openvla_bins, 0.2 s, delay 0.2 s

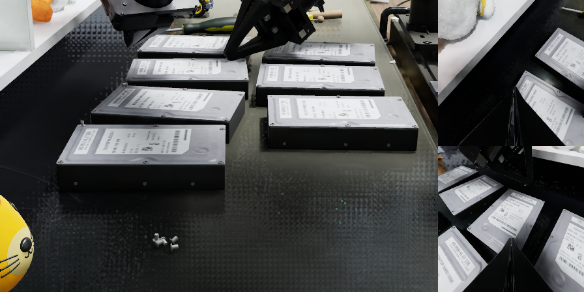R 18 -119 960, -71 69 -18, -50 -30 81, 0. L -105 -130 913, -33 50 80, 86 -18 47, 1. Camera 270, 0 -93 -36

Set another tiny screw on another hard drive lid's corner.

128 128 128 128 128 128 0 128 128 128 128 128 128 0
